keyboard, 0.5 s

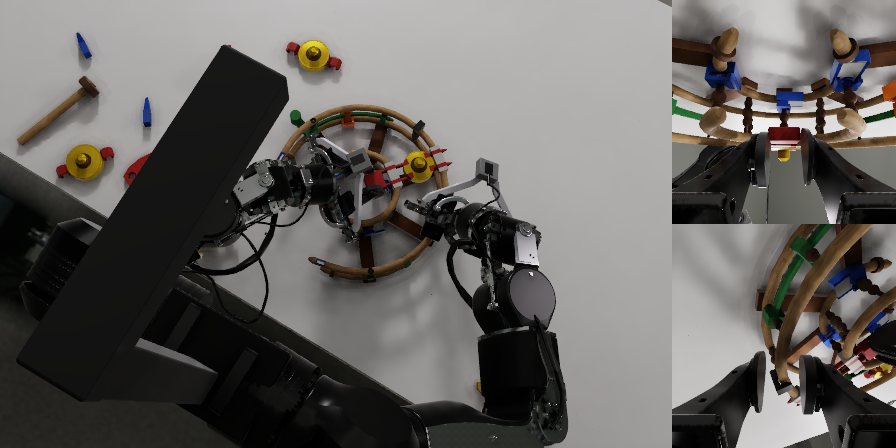R 155 1123 256, -19 88 43, -90 -34 29, 30. L 52 1122 303, 73 63 26, -35 2 94, 27. Camera 1193, 0 98 21, 100 0 0

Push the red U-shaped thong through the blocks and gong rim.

R> f2 w1 x30 L> x27
